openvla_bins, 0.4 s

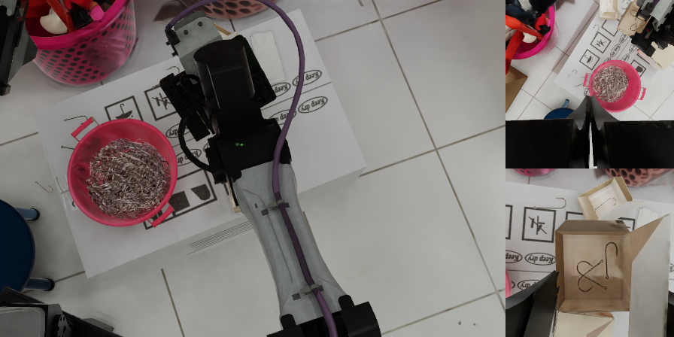R -46 -111 903, -26 -51 82, 87 -49 -3, 73. L -235 -126 655, 36 -37 86, 84 52 -13, 0. Camera 966, 0 -22 -98

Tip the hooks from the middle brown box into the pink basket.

116 127 107 151 163 89 201 128 128 128 128 128 128 0
